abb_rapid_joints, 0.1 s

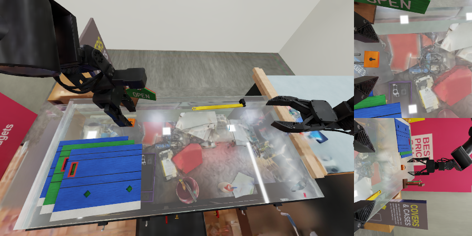R joints -32 -86 67 -84 -78 -39 73, 371 -331 316, 23 95 -21, 97 -23 -1, 80. L joints 54 141 40 -112 59 31 -37, 422 157 223, -3 -21 -98, -99 11 0, 59. Camera 164 26 656, 50 -10 -86, -8 -99 7
T_ROB_R: MoveAbsJ [-32.2,-86.2,67.3,-83.6,-77.5,-38.5,72.6], vmax, fine, tool0;
T_ROB_R: g_MoveTo 79.7;
T_ROB_L: MoveAbsJ [53.9,140.8,40.2,-111.8,59.3,31.0,-36.6], vmax, fine, tool0;
T_ROB_L: g_MoveTo 58.8;

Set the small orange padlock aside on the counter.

T_ROB_R: g_MoveTo 80.1;
T_ROB_L: MoveAbsJ [55.6,141.2,39.9,-110.9,58.4,30.0,-35.7], vmax, fine, tool0;
T_ROB_L: g_MoveTo 60.2;
